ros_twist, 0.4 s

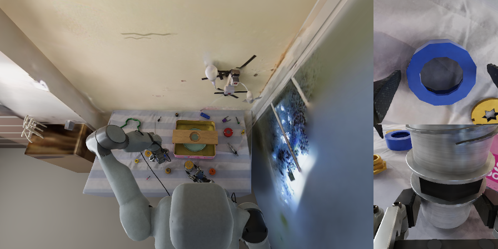R 316 32 24, 68 64 -34, 69 -73 0, 56. L 382 232 13, 0 0 -100, -48 88 0, 93. Camera 36 25 1293, 43 1 -90, 0 -100 -1

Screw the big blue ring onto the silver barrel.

right_twist: {linear: {x: 0.000, y: 0.000, z: 0.000}, angular: {x: 0.00, y: 0.00, z: 0.00}}
right_gripper: {position: 0.042}
left_twist: {linear: {x: 0.000, y: 0.000, z: 0.001}, angular: {x: 0.00, y: 0.00, z: -0.02}}
left_gripper: {position: 0.057}
